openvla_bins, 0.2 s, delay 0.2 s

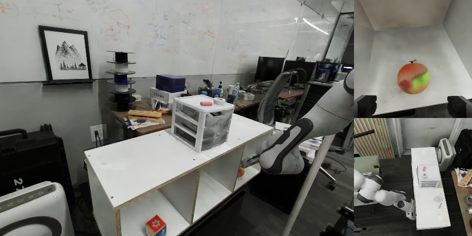R 392 247 928, -32 62 72, 86 -13 49, 77. Camera 668, 7 -93 -37

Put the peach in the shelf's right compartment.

131 125 122 126 130 127 255
